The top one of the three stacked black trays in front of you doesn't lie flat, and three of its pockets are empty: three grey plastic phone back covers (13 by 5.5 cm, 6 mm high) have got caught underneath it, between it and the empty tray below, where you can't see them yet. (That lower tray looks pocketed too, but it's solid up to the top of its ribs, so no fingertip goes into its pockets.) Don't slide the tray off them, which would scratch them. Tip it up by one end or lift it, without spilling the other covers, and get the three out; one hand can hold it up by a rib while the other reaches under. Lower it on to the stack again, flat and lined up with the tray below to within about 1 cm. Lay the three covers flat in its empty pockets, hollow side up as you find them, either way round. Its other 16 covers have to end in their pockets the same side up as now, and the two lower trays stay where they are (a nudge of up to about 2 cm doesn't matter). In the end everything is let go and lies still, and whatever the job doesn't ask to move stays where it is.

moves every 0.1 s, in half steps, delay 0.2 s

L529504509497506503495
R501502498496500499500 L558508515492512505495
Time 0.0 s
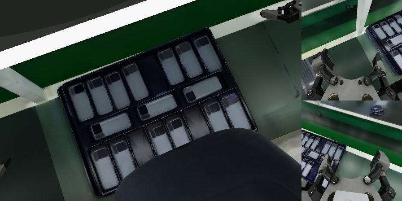C578 R579673356441556558571501570121e622681253 L387699255504555583600501495121e442687154

Re534472489 L545506512494510504500e493484472
R501500498496502499500e545462487 L545506512494510504492e487478467
R506508496493502495500 L560514511489512507492
R502508494493500495500 L576510520491516507495
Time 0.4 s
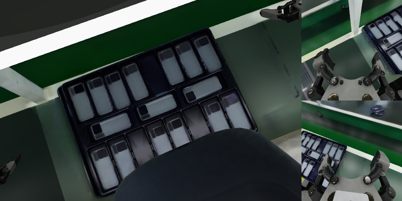C578 R579673356442557558572503570121e625678253 L395700257507559580599504488114e442686152

R501504496e528468493 L549506512494510504500e487484482
R500504496494502498494e534460494 L549506512495510502492e480480480
R505510493489502494494 L560512511489514507492
R501508492489502494500 L574510519489518507494
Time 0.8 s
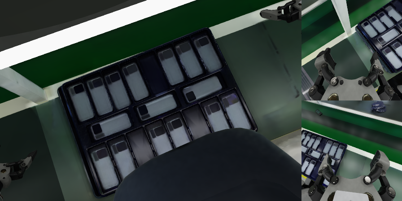C578 R579674355443559556572504569120e630673252 L406702260511563577598506481108e441684149

R501504496493502495500 L548506514494512504500
R500502496492502497495e525460501 L548504515496510505492
R500504494489502496500e531450503 L560506518493512506492e477492504
R505510491486502491500 L575506521492516505495e469492510
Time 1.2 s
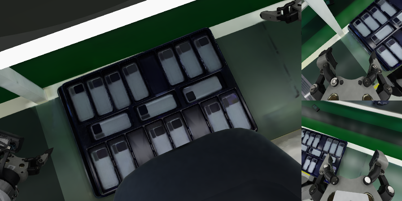C578 R579675354445564553573507567115e633669252 L417704263516568572596508472100e438682149

R504508495491502495500 L546504513493512506500
R502504494491502497495 L548504514493512506492
R501506492487504495500e521452508 L560506518493512506492
R501504492486504493500e524438511 L575504521493516506495
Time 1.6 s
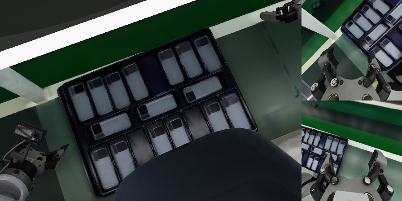C578 R580676352448570549575509566111e637661253 L428706266519572566593510464093e434681150

R507508494490502492500 L548502515494512504500e469492520
R505508493488502493495 L548502515496512505492e461490524
R503510491483504494495 L558508517493514506492
R503506492484504492500 L574508519491516507494
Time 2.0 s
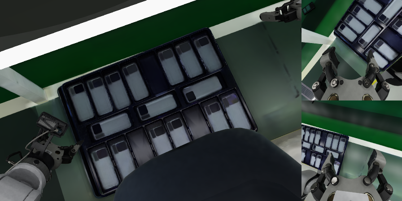C578 R580677351452576544577513563106e640653255 L440707269521576561589511456086e430682155

R503502497491502495500e510452508 L548500515494510504500
R504504495491502495494e510446508 L549500516497512503492e461490541
R505510491483504494494 L560506518493514506492e456488554
R506512489482506491500 L570508519490518509495
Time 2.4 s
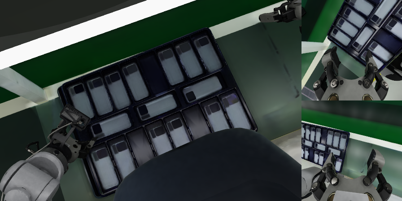C578 R579678349455581537578516560101e642645257 L451708272523580555585511448078e426683163

R508506495490504492500 L548502515496512505500
R504504495489502494495 L549502518497510503492e481496553
R503508492483504494495 L560508518492512505492e480494571
R510510491483504489500 L569506521490516509495
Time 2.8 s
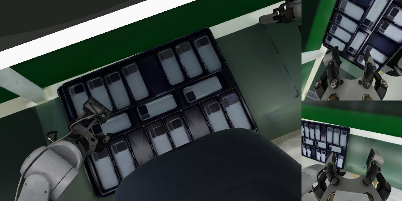C578 R580680347458586530580520556096e642633259 L462710275525584549579511440071e422683174

R508508495488502491500 L548502515496512505500
R507508494489504494494 L549502516497512503492e494492557
R505508493486504493494 L557508519493512506492e496490575
R503508491484504492500 L569506521493516508495
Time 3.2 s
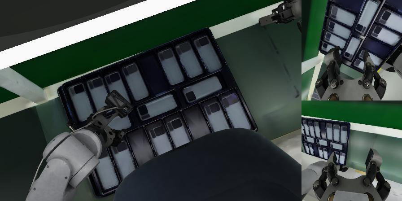C578 R580681346462590522583522552091e640620262 L473711277525587542574511433064e421683187

R504506495489502494500 L548502515494510504500
R502506494489502494495 L548502515494510504492e495478566
R503508492487504495495 L557508519493514506492e492464585
R503508491486504493500 L568506523493518508494
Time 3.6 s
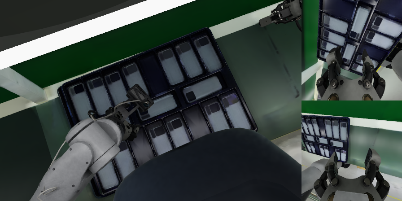C578 R581683344466593514585524548086e637614265 L485713280525590535568509427057e423682201

R504506495489502494500 L543504516495510507500
R501504496491502495500 L546504515496510505492e514474561
R502506494489504496500 L558510515492512505492e522470572
R501506492487504495500 L568508523491516507495
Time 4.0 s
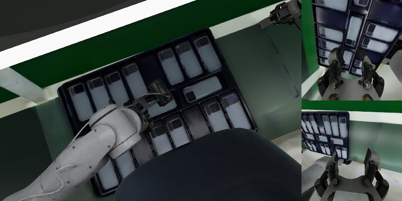C578 R581684342470595507586524544082e634610268 L496715283525593529561508421049e424677215

R501504496491502497500e480476514 L543506516496510505500
R501504496492502497493e481476512 L544508514496510505492e524472551
R504506495491502495493 L558514517493512506492e536464564
R502504494489502494495 L568512523493514508495
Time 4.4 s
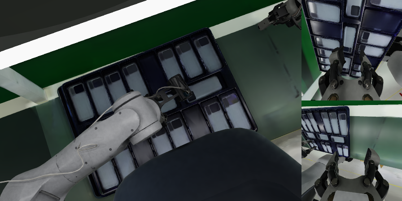C578 R581685341471596500588526540081e630607271 L507717286524595522554506416042e431673227

R501504496493502495500 L544508514494508504500
R503502499494502498500 L542512513494508504493
R501502498494502498500 L553522518493512506493e546462549
R501504498494500498500 L564522517493512506500e555452554
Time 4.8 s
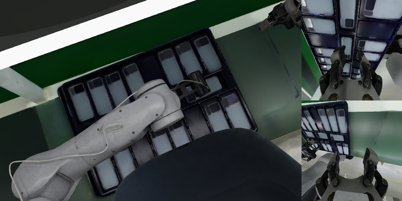C578 R581686340474596495589526537075e627604273 L518719289522596515547503412035e439668237

Re483482506 L536514518497508508500
R501502498498500499500e485480505 L526518512499506504500
L523524508
R500498500499500497500 L521524508497502501500e520472520
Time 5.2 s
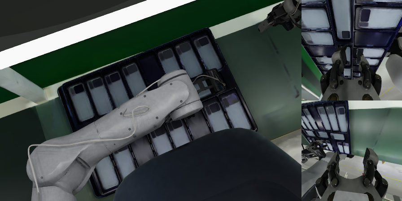C578 R581686339474596492589527536075e625603275 L527723292519598510541501409029e448662245

L518522504e517466523
L508514512
L509512505501502503500
L509510503
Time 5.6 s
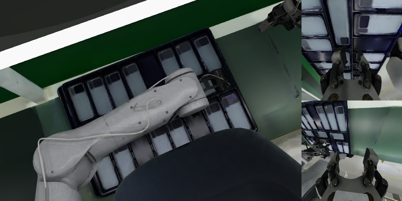C578 R581686339476597491590526536075e624601275 L532728294519598508540500408029e453659248

Re489486502 L509510505e510478512
Re486484503 L507510505499502502500e512474515
L504508508
R500500500500502500500 L505506504
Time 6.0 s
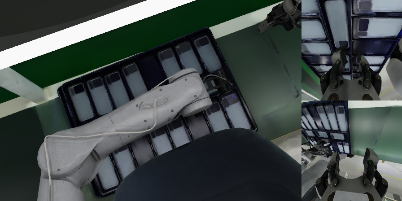C578 R581686339476597491590526536075e623600275 L534730294519598508539500408029e455657249

L504502501
hold
hold
hold
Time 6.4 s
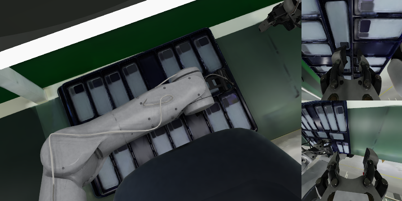C578 R582686339476597491590525535075e623600275 L534731295518598508538501408029e456656250

hold
hold
L502516505500502496500
L503530510501502492500
L498534506
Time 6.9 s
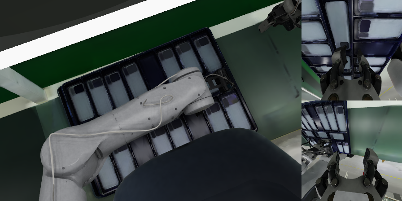C578 R582686339476597491590526535075e623599275 L535731295519598508538500407029e456656250

L496528500
L496520499
L499514497
L501508498
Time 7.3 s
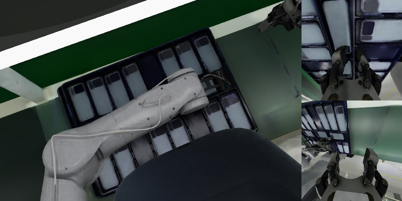C578 R582686339476597491590526535075e623599275 L535737296522597508538500407029e457658249

hold
L500502500500500500471
L500502500500500500471
L500502500500500500483
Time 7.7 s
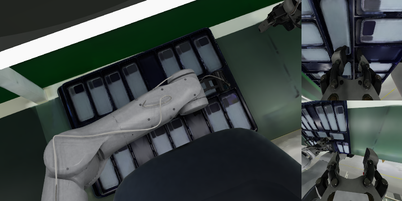C578 R582686339476597491590526535075e623599275 L535738296522597508538500407017e457659249

L500500500500500500491
L500500500500500500491
L500500500500500500491
L498488499501500498491
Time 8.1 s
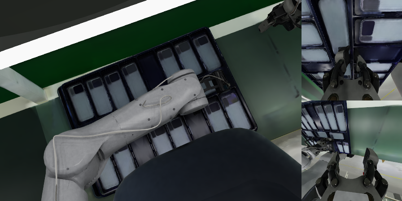C578 R582686339476597491590526535075e623599275 L535738296522597508537500407010e456659249

L498476499502500494491
L497458501504498489491
L497446503507498488491
L491432501506498483491
L490422498508500479491
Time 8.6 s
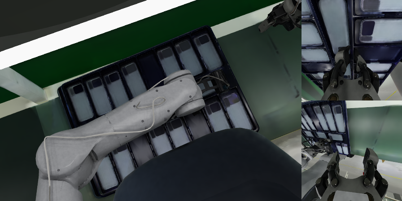C578 R582686339476597491590526535075e623599275 L534733295526596510537500407010e452658248

L483408500512500474491
L477398498512500473491
L471394498510500472491
L467396496512500473491
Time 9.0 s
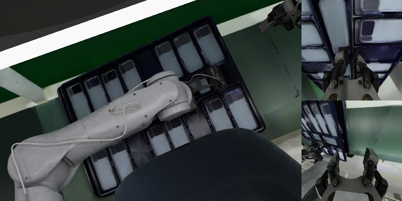C578 R582686339476597491590526535075e623599275 L531718294540590515537499407010e439656245

L460400494512498473491e428506448
L456402492512500473491e432510441
L453408489511500470491
L449408488511498470491
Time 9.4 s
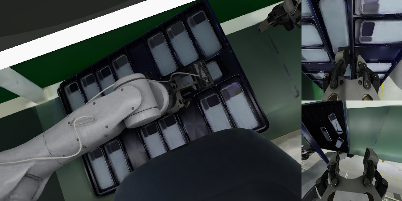C578 R582686339476597491590526535075e623599275 L524698293556580522537499407010e423655236

L444412484510498472491
L440416482512498473491
L435420480512498473491
L432424477512500474491
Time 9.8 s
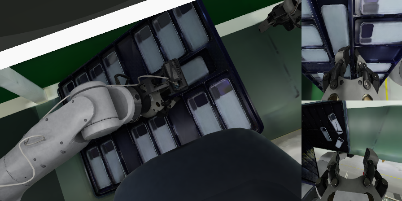C578 R582686339476597491590526535075e623599275 L512679290573563528537499407010e409654220

L428428475510498474491e459496408
L426432475510498472491e467494405
L434444476509498476491
L442456478507498481491
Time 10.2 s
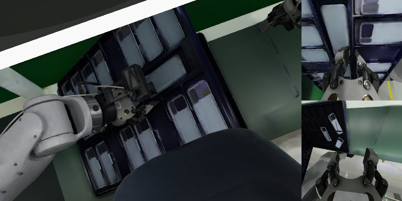C578 R582686339476597491590526535075e623599275 L500666285582548532536499407010e401652205

L457468484505498487491
L467476490504498489491
L483486494502500494491
L494494498
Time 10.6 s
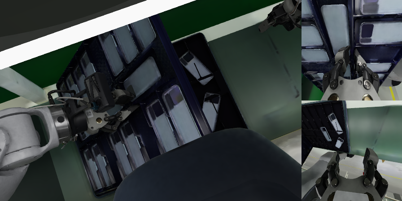C578 R582686339476597491590526535075e623599275 L490658281587536534537499407010e396649192

L499496502
L499496502
L499496502
L499496502
hold
R477512487503498499500
R455526473505498498500
R462522471
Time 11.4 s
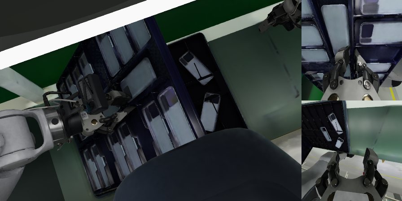C578 R581687339476597492590525535075e623599275 L489657280588534534537498407010e396648190

R464522472503496497500
R455528471506498496500
R444534460506496496500
R460524470503496497500
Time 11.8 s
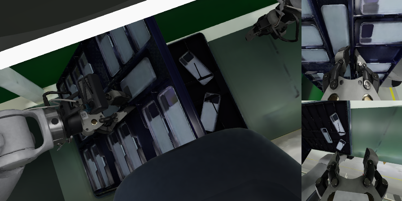C578 R572692334478597495590522537075e622598275 L489657280588534534537498407010e396648190

R460524470503496497500
R452530469506498496500
R443534458506496496500
R461526468e491508512
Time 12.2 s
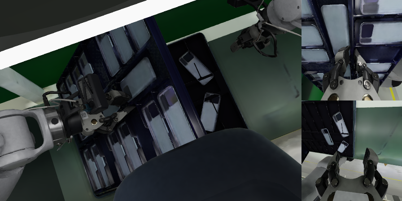C578 R563697329480598499590519539075e621598276 L489657281588534534537499407010e396648190

R461526468503496499500e490510515
R450530469505498498500
R443536458504496495500
R459526468503496497500
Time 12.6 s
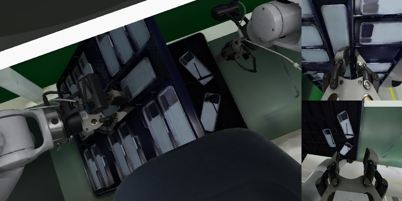C578 R553703322482598504590515541075e617598280 L489657281588534534537499407010e396648190

R461526468503496497500
R452530467506498496500
R443536458504496495500
R459528466
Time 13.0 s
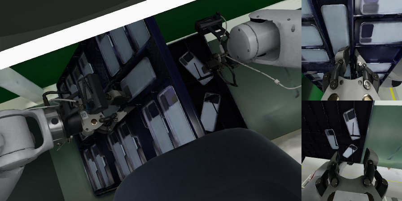C578 R543708316484598508590511542075e611599284 L489657281588534534537499407010e396648190

R461528468503496497500e469522525
R452532467508498496500
R442538455505496498500
R459530466
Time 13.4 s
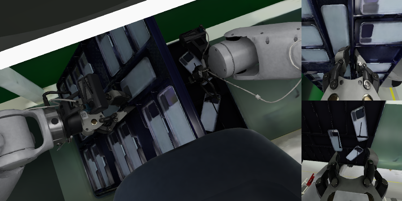C578 R534714311486598512590507543075e603603290 L489657281588534534537499407010e396648190

R463532467501496496500
R456538469504498495500e432516524
R448542462504496495500e421518524
R463532473504494495500
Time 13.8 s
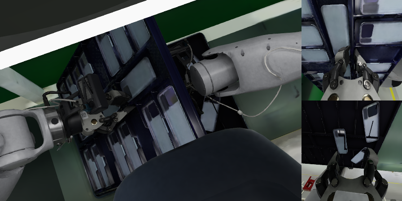C578 R525721304488598515590505544075e594607295 L489657281588534534537499407010e396648190

R473532480
R480534486503500499500
R483532487e451504505
R488526487e449492500
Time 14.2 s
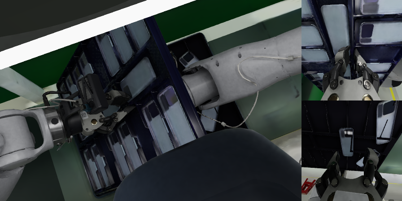C578 R519727301489598518589501546075e583610298 L489657281588534534537499407010e396648190

R492518497
R492516497503498499500
R493516495
R493514495e469496497
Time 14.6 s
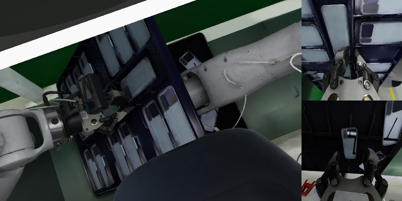C578 R517731299490598518589501546075e576611298 L489657281588534534537499407010e396648190

R493512495e465490496
R496510500503498497500
R496508500
R498506499
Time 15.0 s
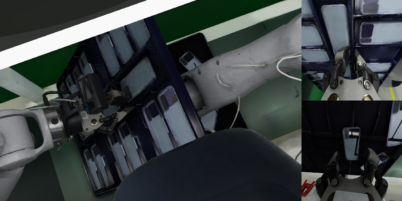C578 R516733298490598518588501547075e572611298 L489657281588534534537499407010e396648190

hold
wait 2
R498516499
R496532499
R500534496
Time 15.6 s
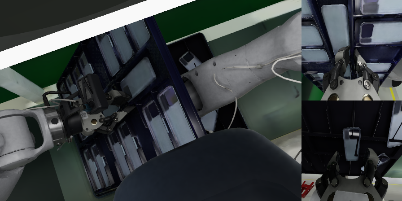C578 R515735298490598519588500547075e570612298 L489657281588534534537499407010e396648190

R501528496
R501518498e480502497
R500514500e478496496
R501506503502500501463
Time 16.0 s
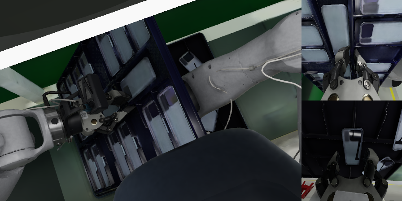C578 R515741297490598518588500547075e568616299 L489657281588534534537499407010e396648190

R500500504502500501463
R503500499500500500475
R503500499498500499487
R503500499498500499487
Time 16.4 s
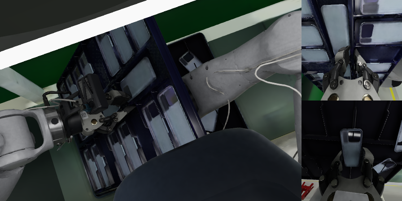C578 R515741298490598519588500547052e566616298 L489657281588534534537499407010e396648190

R502500501500500500487
R509474503
R518448504
R540456513500502500490
